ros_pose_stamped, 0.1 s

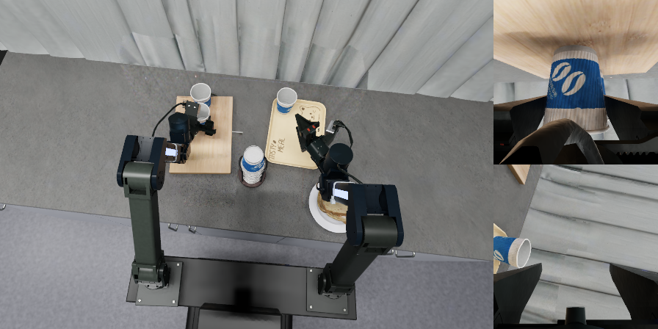R 470 -140 230, 84 53 -10, -2 21 98, 83. L 558 201 78, 84 -19 -52, 22 98 0, 70. Camera 56 6 1002, 33 1 -94, 6 -100 1
right_pose: {position: {x: 0.4697, y: -0.1402, z: 0.2295}, orientation: {x: 0.295, y: 0.680, z: 0.555, w: 0.378}}
right_gripper: {position: 0.0827}
left_pose: {position: {x: 0.5577, y: 0.2010, z: 0.0781}, orientation: {x: 0.094, y: 0.865, z: -0.054, w: 0.489}}
left_gripper: {position: 0.0703}

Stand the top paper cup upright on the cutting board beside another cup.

right_pose: {position: {x: 0.4564, y: -0.1327, z: 0.2553}, orientation: {x: 0.353, y: 0.614, z: 0.610, w: 0.356}}
right_gripper: {position: 0.0837}
left_gripper: {position: 0.0690}
